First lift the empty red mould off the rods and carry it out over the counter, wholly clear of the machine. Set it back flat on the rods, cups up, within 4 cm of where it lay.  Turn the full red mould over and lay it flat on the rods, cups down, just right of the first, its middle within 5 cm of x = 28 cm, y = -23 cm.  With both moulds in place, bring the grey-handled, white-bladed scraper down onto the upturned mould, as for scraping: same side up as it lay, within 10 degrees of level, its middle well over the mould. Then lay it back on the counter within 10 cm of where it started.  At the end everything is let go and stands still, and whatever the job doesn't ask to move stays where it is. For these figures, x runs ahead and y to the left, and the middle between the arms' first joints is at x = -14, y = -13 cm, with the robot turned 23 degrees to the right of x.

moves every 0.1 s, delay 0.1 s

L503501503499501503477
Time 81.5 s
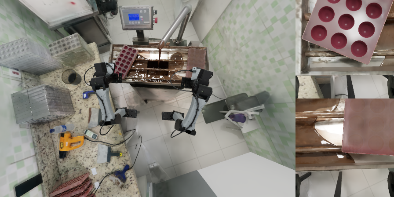C583 R572692304501590544600499499098 L433696316497590543600504498098

L506501506499502507477
L514503515498505516488
L519503523497507523500
L521502530497508530500
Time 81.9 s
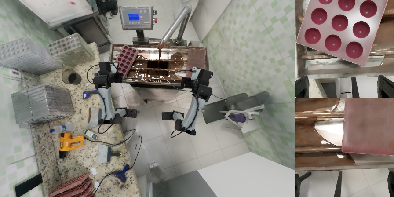C583 R572692304501590544600499499098 L437697318493591541599512490076

L518500534498507535500
L516499533499506538500
L514498531499506539500
L510497527499505537500
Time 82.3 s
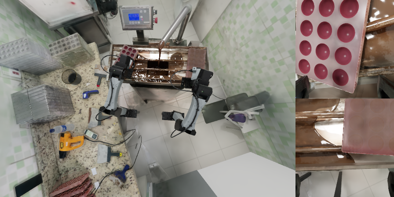C583 R572692304501590544600499499098 L450701329471587540587541474076

L507495523499504535500
L501497517498503530500
L498499513497502525500
L492502506496501518500
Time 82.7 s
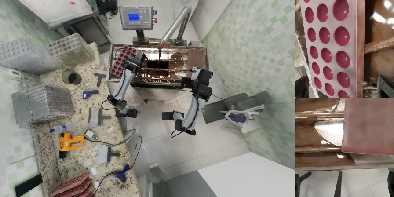C583 R572692304501590544600499499098 L458704338450576542569564466076

L489503502496500512500
L490500498497500508500
L492499497498500507500
L494499497498500506500
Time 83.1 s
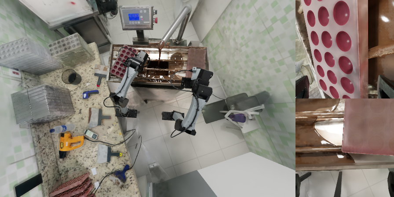C583 R572692304501590544600499499098 L457705340445572541563569464076

L494500497497500506500
L493500497497500505500
L494500497497500505500
L495500497498500505500
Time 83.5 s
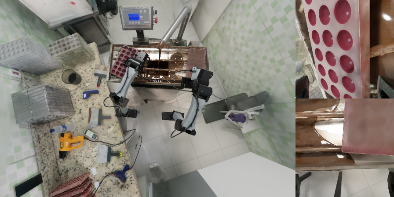C583 R572692304501590544600499499098 L457705340443572541562570464076

L497500498498500503500
L498500499
hold
hold
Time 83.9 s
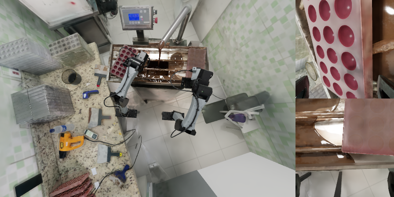C583 R572692304501590544600499499098 L456705339441570539559571462076

L501498501
L501498501
L501498501
hold
hold
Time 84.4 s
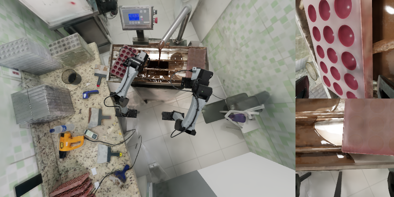C583 R572692304501590544600499499098 L456705339441570539559571462076

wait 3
L498507500
L495514500
L492526500500499500500
L488530500
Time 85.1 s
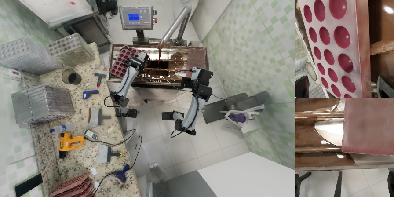C583 R572692304501590544600499499098 L455709339440570538558571460076

L483523501505498498500
L482515503507499497500
L481506505507499497500
L482502506507500497500
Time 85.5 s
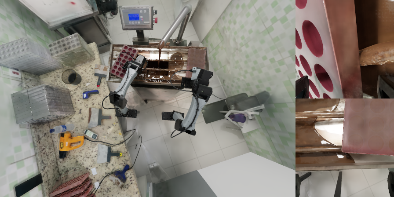C583 R572692304501590544600499499098 L450719338438570535558571459076

L485500505505500497500
L487500503504501497500
L493498502504501498500
L497498500503501498500
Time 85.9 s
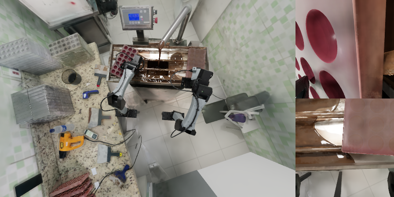C583 R572692304501590544600499499098 L445721340438570536558571461076

L499497499503501497500
L499497498503500497500
L499497497503500497500
L499497497502500497500
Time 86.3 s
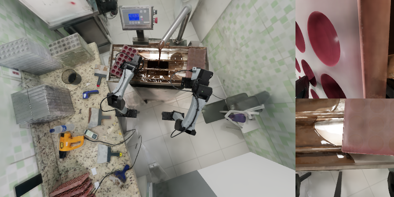C583 R572692304501590544600499499098 L445721340439570537558572461076

L499497497
hold
hold
L501503500
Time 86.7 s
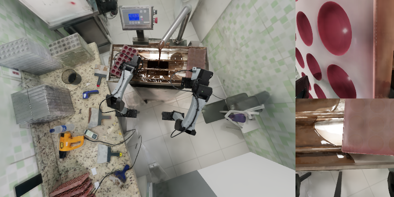C583 R572692304501590544600499499098 L444719339440570539559571463076

hold
hold
hold
hold
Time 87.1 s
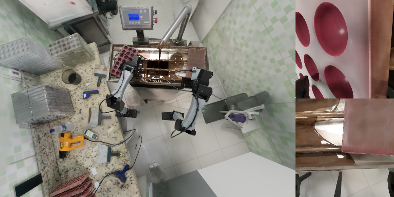C583 R572692304501590544600499499098 L445720339441571539560571463076

L501499499500500501460
L502498497501500502460
L504494498501500503460
L501502499497499502460
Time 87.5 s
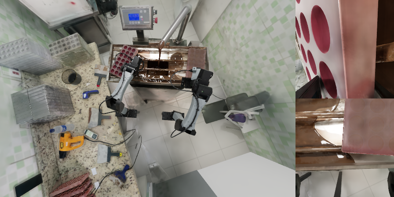C583 R572692304501590544600499499098 L446715339439567543558574467047

L500497500498500503460
L500486500503501504460
L496470502506501505462
L493456504509501505465
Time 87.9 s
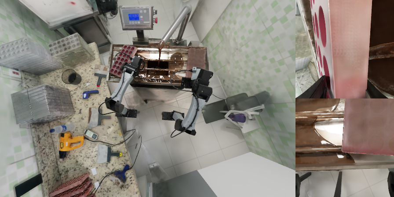C583 R572692304501590544600499499098 L446710339437562547556578472034

L482448504507500505469
L474448502505499503476
L451457497504492505477
L430462496507486507477
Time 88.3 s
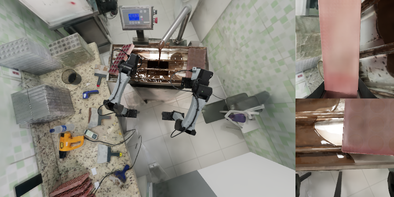C583 R572692304501590544600499499098 L440699339436560548554580473024

L416473488507479507477
L414475483508476507490
L419478477508475506490
L422480474508474506490
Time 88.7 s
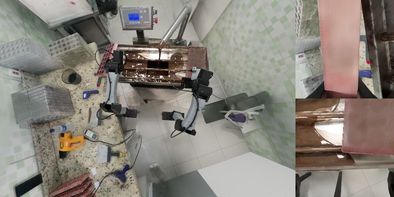C583 R572692304501590544600499499098 L414696336425558532557581484024

L426480469508474506490
L429479465509474507490
L438479464508476507490
L446479466508478508490
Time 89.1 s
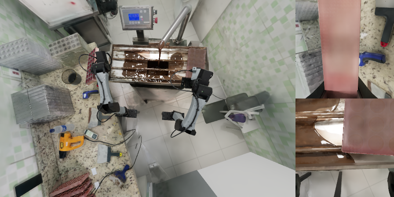C583 R572692304501590544600499499098 L389696325419559509559581499024

L457479472508482508490
L464479477507485509490
L474479485507489509490
L480479491507492509490
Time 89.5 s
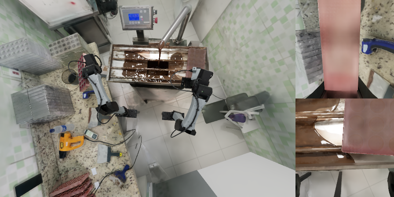C583 R572692304501590544600499499098 L376696315419559494558581509024

L487479497507494509490
L491479501507496509490
L492478503507496509490
L492479503507497509490
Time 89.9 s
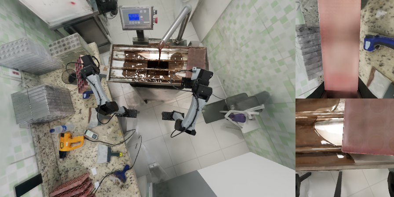C583 R572692304501590544600499499098 L374696313419559492558581511024

L493478503507497509490
L493479503507497509490
L493479502507497509490
L493480501506497508490
L495483500505497507490
L497488499503497505490
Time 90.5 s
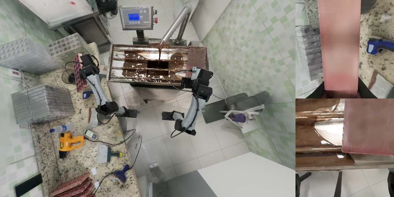C583 R572692304501590544600499499098 L372693314417555493554583515024

L499495498502498503490
L501499498
hold
L502501499
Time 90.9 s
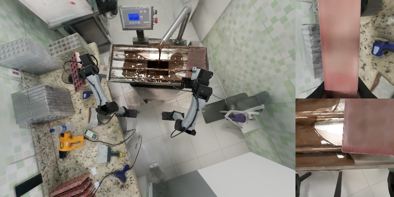C583 R572692304501590544600499499098 L371691313415552493550585518024

L501502499
L501503499
L501503500
L501504500
L501504500
L500503500
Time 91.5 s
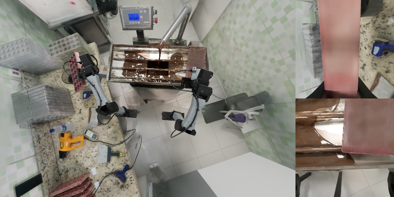C583 R572692304501590544600499499098 L371690313415552493550585519024

hold
hold
hold
R500500500500500500484 L506501505499503499490
R500500500500500500484 L512501510499505499490
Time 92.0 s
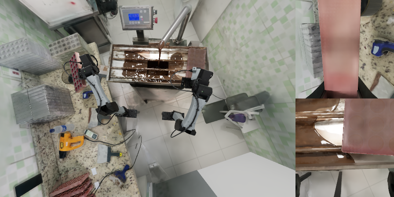C583 R572692304501590544600499499094 L371691313415552493550585518024

R500500500500500500492 L529501524499512499490
L543501535499517499490
L558501542499522499490
L565501542499524499490
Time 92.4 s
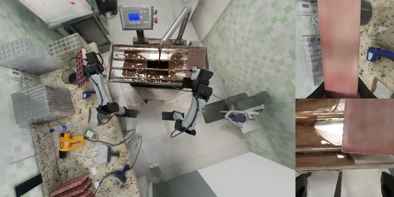C583 R572692304501590544600499499083 L381691322415552504552585511024

R500501503499501497500 L570501536500523500490
R501502506498501494500 L572502531500522501490
R502504515496503486500 L574503521501518503490
R504505523494506479500 L574504514503514506490
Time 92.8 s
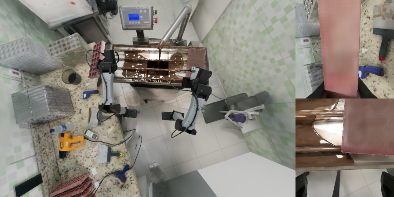C583 R571693304504591542600496500083 L407691335420552529553584497024

R507503531494508471500 L573505505505508509490
R512500535495511466500 L572507500506504511490
R517498535496513463500 L563511499505501513490
R519496534497514462500 L556515500503499514490
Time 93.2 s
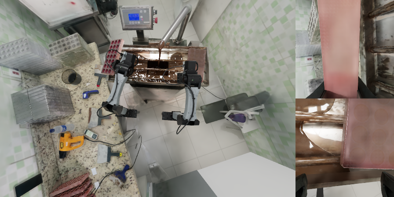C583 R568697314526591531596472502083 L435692338424545546549587494024

R519494528497513464500 L533522498499497514490
R518493523497512467500 L514526496496496514490
R517494515497510473500 L498525494494496513490
R516497510497508477500 L491525494493497513490
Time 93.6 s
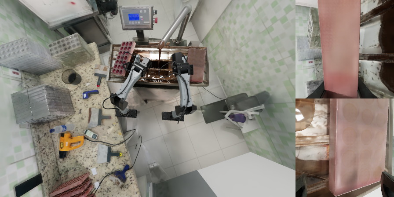C583 R569700325556580521582443499083 L450701338422541548544590495024

R514499503497505484500 L493521496493498511490
R512499499497503490500 L495517498495499510490
R509497498499502493500 L496509500496500509490
R507497497499502495500 L496506499495500508490
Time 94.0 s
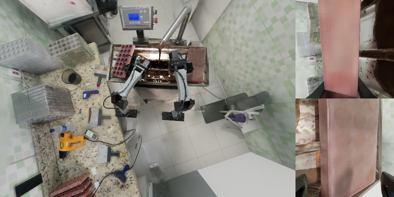C583 R571701328566574516575434498083 L449707337419538545540591495024

R505497497499502495500 L496505498494500507490
R505498497498502496500 L496505498494500507490
R505498498499501496500 L496506498494500507490
R505498498499501496500 L496506497494500507490
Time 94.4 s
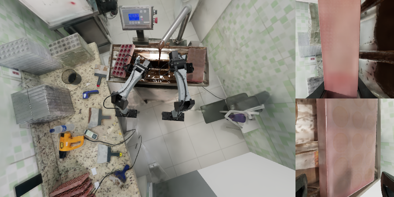C583 R571701327566573515574433498083 L449707338419537546540592496024

R504497499499501497500 L496505497494500507490
R503498499 L497504497494500506490
R502499499 L498503498495500504490
L499501498497500502490
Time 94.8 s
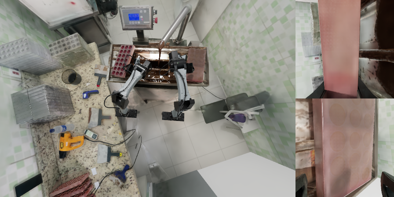C583 R572701327569572514572431499083 L448708338417534545535593492024

R500497501
R500497501
R500498501
hold
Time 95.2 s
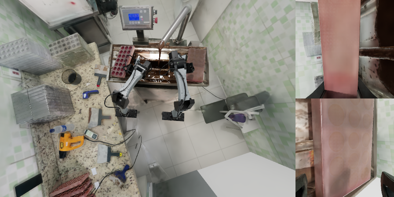C583 R572701327569571514572431498083 L448708337417534544533594491024

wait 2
L500501500500500499540
L499502500500500499540
L500506501499500498533
L501510501499500497500
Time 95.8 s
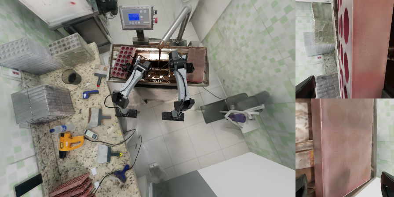C583 R572701327569571514572431498083 L448708337417533544533594491063

L503514501498500493500
L505518501496500490500
L506521501494500486500
L506523500492500482500
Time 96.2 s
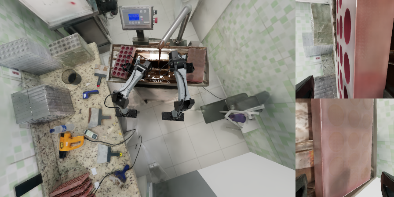C583 R572701327569571514572431498083 L449709338417535545535593492064

L508522499491500480500
L510519498491501478500
L514511495493501480500
L517504494495502482500
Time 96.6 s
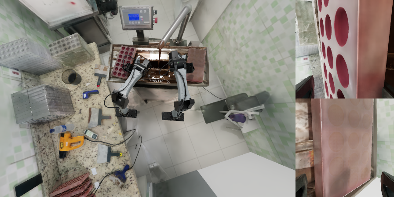C583 R572701327569571514572431498083 L449714338422547541546588487065

L518497492496502485500
L517495489496502487500
L517481487501502488500
L516469485505501489500
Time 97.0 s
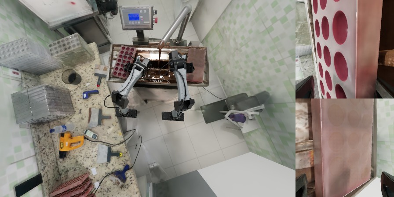C583 R572701327569571514572431498083 L453713338426554541553583486065

R502508500499500500500 L508463483510498482500
R504516500498500500500 L500463481512494474500
R508529499495500501500 L491480480510491467500
R511537497493499502500 L488495483507490462500
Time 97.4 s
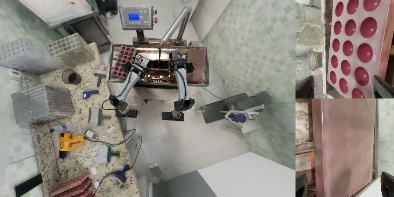C583 R573703327569571513572431499083 L454699334432557547564577499065

R515532498495499502500 L489508488505491459500
R516525499497499502500 L495514492504493457500
R517513500 L501515495505495457500
R518506499502498502500 L504513498506496456500
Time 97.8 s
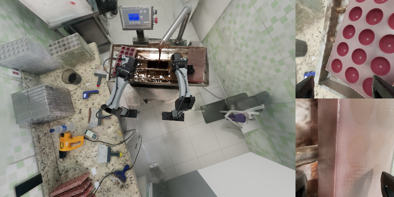C583 R579715327569573505572431504083 L442695329445572543583553518065

R515502498503498502500 L508510499507498458500
R512500498503498501500 L511508501508499461500
R505499498502497501500 L515506503507501466500
L517505506507503470500
